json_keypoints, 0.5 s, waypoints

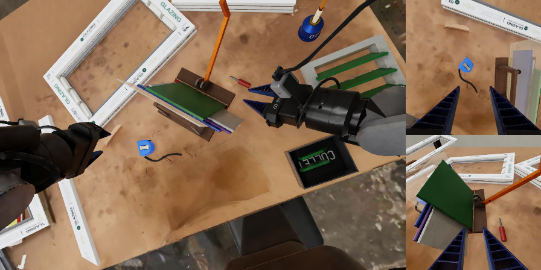R 390 -141 154, 66 64 -40, 63 -76 -16, 30. L 418 238 251, 27 6 -96, 58 -80 12, 51. Camera 258 -78 692, 16 17 -97, -39 -89 -22
{"right": {"points": [310.8, -217.7, 202.8, 373.8, -122.2, 158.5, 405.8, -160.4, 150.4]}, "left": {"points": [385.4, 231.5, 366.5, 438.9, 209.9, 255.4, 397.5, 267.0, 247.1]}}

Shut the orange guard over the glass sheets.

{"right": {"points": [456.2, -206.8, 170.0, 541.8, -126.9, 133.7, 553.4, -166.8, 107.0]}, "left": {"points": [385.3, 231.4, 366.4, 439.2, 209.4, 255.4, 397.1, 267.4, 247.0]}}
